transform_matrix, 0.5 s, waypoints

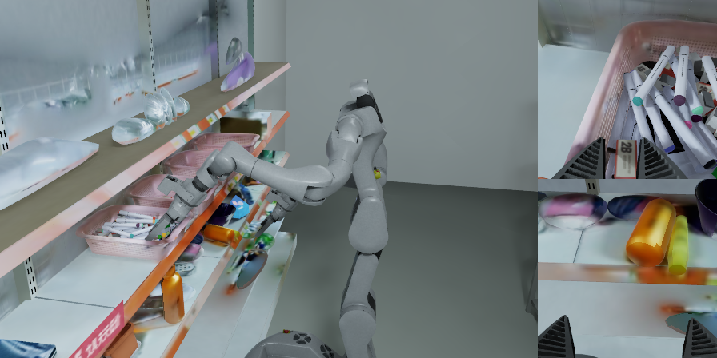R 284 -226 -230, 65 0 -76, 0 -100 0, 119. L 486 519 90, 67 13 -73, 18 -98 -1, 35. Base. Camera -172 1832 803, 18 -92 -34, -98 -20 0
right matrix: 0.760 0.002 0.649 0.284 0.001 -1.000 0.003 -0.226 0.649 -0.002 -0.760 -0.230; gripper: 0.119
left matrix: 0.715 0.185 0.675 0.486 0.131 -0.983 0.131 0.519 0.687 -0.005 -0.727 0.090; gripper: 0.035
base: 0.000 0.000 0.000

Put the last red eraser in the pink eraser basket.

right matrix: 0.762 0.001 0.648 0.284 -0.002 -1.000 0.004 -0.227 0.648 -0.004 -0.761 -0.230
left matrix: 0.712 0.183 0.678 0.491 0.136 -0.983 0.123 0.517 0.689 0.004 -0.725 0.074; gripper: 0.034
